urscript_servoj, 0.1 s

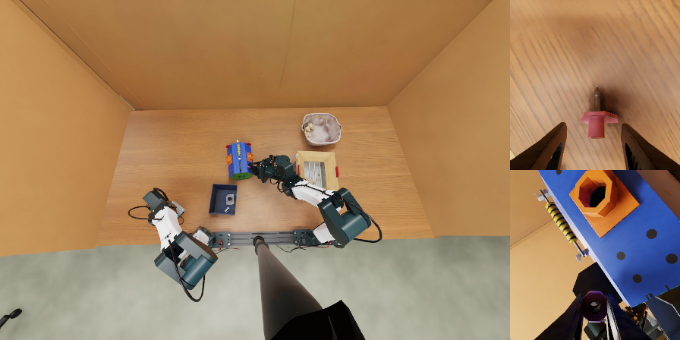R joints 32 95 37 35 -33 107, 318 48 138, 40 86 -32, -56 -5 -83, 19. L joints 47 67 29 -38 -14 -5, 107 426 37, -2 33 -95, 81 -55 -21, 43. Camera 19 35 896, 35 -1 -94, -2 -100 0
servoj([0.5518, 1.6601, 0.6542, 0.6152, -0.5679, 1.8670]) # right
rq_move(202) # right
servoj([0.8281, 1.1666, 0.5030, -0.6580, -0.2389, -0.0806]) # left
rq_move(137) # left

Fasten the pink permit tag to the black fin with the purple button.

rq_move(255) # right
servoj([0.8312, 1.1866, 0.5029, -0.6560, -0.2278, -0.0791]) # left
rq_move(134) # left
